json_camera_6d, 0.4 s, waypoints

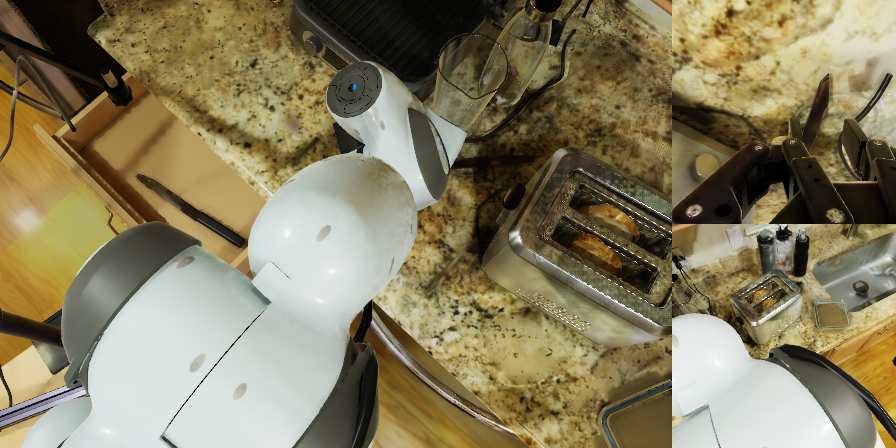R 160 -101 1008, 41 14 90, -22 -94 25, 36. Camera 1018, 0 -28 -96
{"arm": {"position": [0.160, -0.101, 1.008], "rotation": [-0.886, 0.304, 0.351, -0.223, -0.942, 0.251], "gripper": 0.036}}

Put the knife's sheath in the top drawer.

{"arm": {"position": [0.176, -0.112, 1.023], "rotation": [-0.854, 0.362, 0.373, -0.275, -0.924, 0.266], "gripper": 0.035}}
